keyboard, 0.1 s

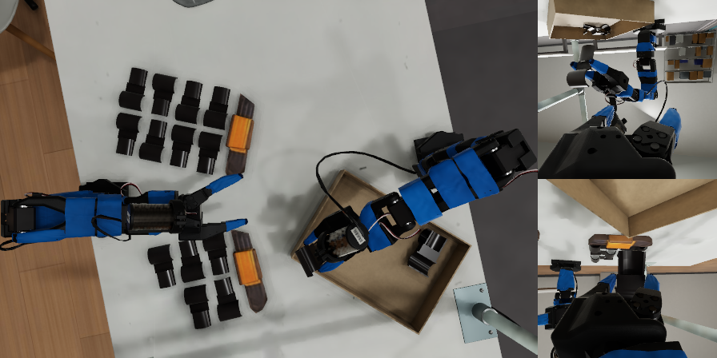R 72 589 -108, -70 59 -41, 47 -7 -88, 40. L -46 541 -36, 99 11 0, 0 -5 100, 57. Camera 710, -1 100 2, 100 1 0

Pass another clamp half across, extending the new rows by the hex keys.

R> a13 r7 w24 k2 e5 j7 x22 L> d2 w3 q1 l1
